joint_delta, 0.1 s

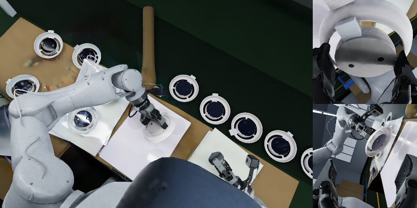R joints -93 -65 82 -88 20 -36 61, 337 -97 194, 34 93 13, 34 0 -94, 96. L joints 48 -39 -37 -91 -18 16 -70, 336 156 153, -18 -65 -74, 5 -75 65, 90. Camera 163 51 1064, 26 16 -95, 53 -85 0

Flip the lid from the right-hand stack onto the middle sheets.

R500500500500500500500501 L468508547491530506516460
